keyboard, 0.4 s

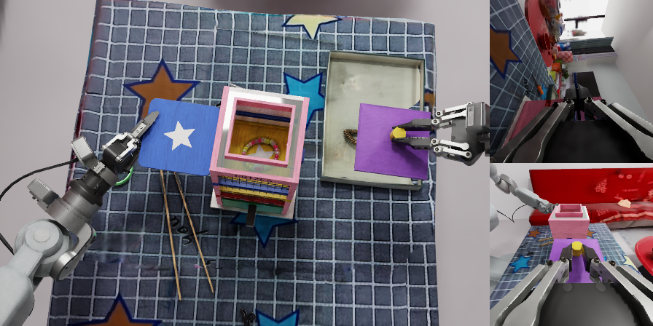R 242 846 282, -90 41 13, 14 0 99, 20. L -161 960 353, 63 0 78, 0 -100 0, 4. Camera 1155, 0 96 27, 100 0 0

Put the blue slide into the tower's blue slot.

R> x20 L> d8 f1 s1 x4
